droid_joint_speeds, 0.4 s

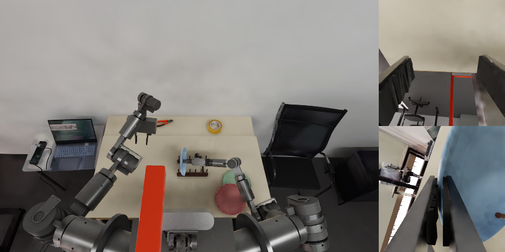R joints 116 -83 -97 -81 57 67 7, 457 -16 201, 23 89 -39, 35 -45 -82, 4. L joints 10 100 -68 -29 -25 135 -39, 536 248 306, -38 12 -92, -6 -99 -11, 56. Camera -131 -3 1478, 56 -3 -83, -1 -100 2

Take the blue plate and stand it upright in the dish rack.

[0.00, -0.01, -0.01, 0.01, -0.03, 0.00, 0.01, 1.00, 0.00, 0.00, 0.00, 0.00, 0.00, 0.00, 0.00, 0.43]
